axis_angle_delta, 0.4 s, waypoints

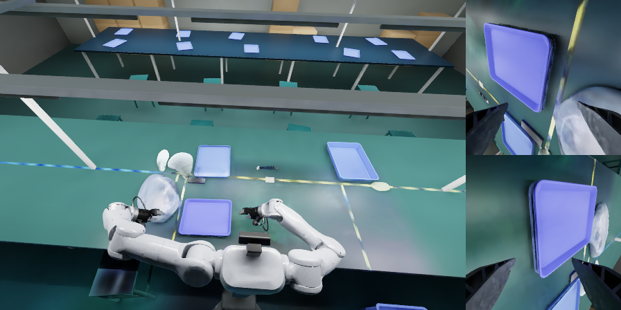R 329 20 144, 11 69 -71, 1 72 70, 64. L 282 530 167, 28 -60 -75, -15 74 -66, 82. Camera -122 73 1276, 64 3 -77, 6 -100 1

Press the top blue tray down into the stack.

right position: -0.8 -5.3 2.2; rotation: 0.40 0.41 -0.82 1.7; gripper: 8.2
left position: 0.0 0.0 0.0; rotation: -0.65 0.56 -0.51 0.1; gripper: 8.2
